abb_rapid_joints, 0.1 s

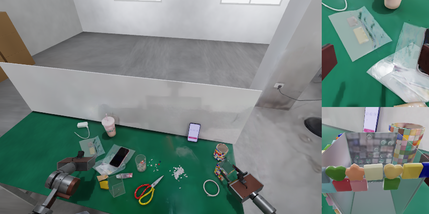R joints 95 -87 -56 -43 102 60 -132, 488 -395 82, 88 43 -19, 44 -90 1, 84. L joints -80 -89 102 -101 16 45 -20, 544 433 133, 74 2 -67, 3 -100 0, 84. Torso joints 168. Base. Camera 59 -2 950, 75 0 -66, 0 -100 0
T_ROB_R: MoveAbsJ [95.1,-87.0,-56.4,-43.3,102.0,59.6,-131.7], vmax, fine, tool0;
T_ROB_R: g_MoveTo 84.0;
T_ROB_L: MoveAbsJ [-79.6,-88.8,102.1,-101.1,15.6,44.6,-20.0], vmax, fine, tool0;
T_ROB_L: g_MoveTo 84.0;
Set_torso [167.9];
Set_base [0.0,0.0,0.0];

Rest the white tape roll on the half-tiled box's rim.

T_ROB_R: MoveAbsJ [93.6,-87.2,-56.9,-47.0,101.5,59.2,-129.1], vmax, fine, tool0;
Set_base [-0.1,0.0,0.0];
